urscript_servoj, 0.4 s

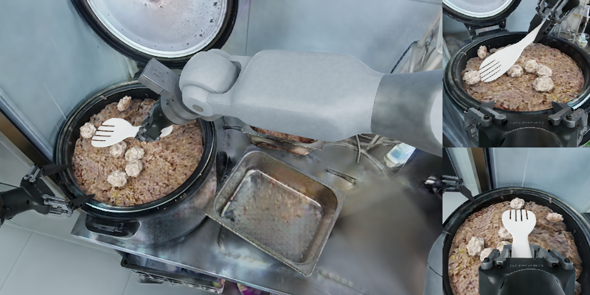R joints -118 -87 85 85 122 -30 -11, 511 211 336, 24 57 -79, 94 -34 4, 33. L joints 151 -21 -111 -113 -62 25 46, 418 344 282, 58 -58 -56, -71 -71 0, 102. Camera 95 34 951, 51 -1 -86, -2 -100 0
servoj([-2.0664, -1.5211, 1.4869, 1.4763, 2.1372, -0.5300, -0.1887]) # right
rq_move(171) # right
servoj([2.6352, -0.3704, -1.9372, -1.9771, -1.0797, 0.4368, 0.7978]) # left
rq_move(0) # left

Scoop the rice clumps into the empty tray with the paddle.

servoj([-2.1224, -1.5418, 1.4862, 1.4546, 2.1275, -0.4693, -0.1583]) # right
rq_move(255) # right
servoj([2.6382, -0.3695, -1.9358, -1.9752, -1.0797, 0.4429, 0.7981]) # left
